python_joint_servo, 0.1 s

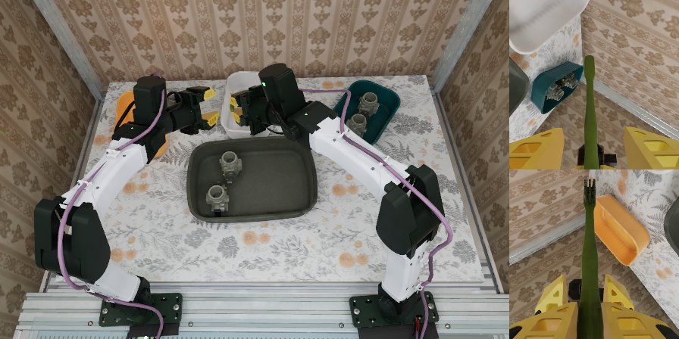R joints 34 106 97 -19 -13 106, 415 63 279, 53 70 -47, -57 -11 -81, 16. L joints -16 90 71 -7 29 -103, 437 121 262, 65 -65 -39, 56 7 82, 42. Camera -154 -19 956, 50 4 -86, 1 -100 -5
right.servo_j([0.590, 1.857, 1.690, -0.333, -0.233, 1.842])
right.gripper.move(0.016)
left.servo_j([-0.281, 1.564, 1.236, -0.125, 0.502, -1.793])
left.gripper.move(0.042)

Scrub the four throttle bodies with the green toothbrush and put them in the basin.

right.gripper.move(0.000)
left.servo_j([-0.326, 1.616, 1.254, -0.076, 0.472, -1.820])
left.gripper.move(0.041)
